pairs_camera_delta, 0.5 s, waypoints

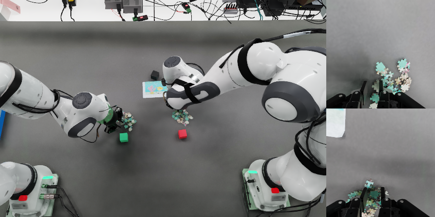R 92 -1 1093, 16 52 84, 96 -27 -2, 27. L -223 79 1051, 18 31 93, 42 -88 21, 25. Camera 1024, 2 -40 -92

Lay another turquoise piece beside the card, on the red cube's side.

R: position x=+0 y=+0 z=+1 rotation rx=+0.7 ry=-0.6 rz=-0.3 grip=+1 | L: position x=+4 y=-2 z=+4 rotation rx=+0.0 ry=+0.2 rz=-0.2 grip=-1
